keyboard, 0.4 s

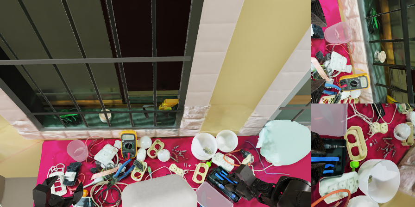R 304 1254 292, -40 81 43, 69 -4 72, 18. L -335 1101 262, 22 56 80, 97 0 -26, 92. Camera 1334, 0 88 47, 100 1 0

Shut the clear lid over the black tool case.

R> a17 r3 s63 i13 e2 l18 z11
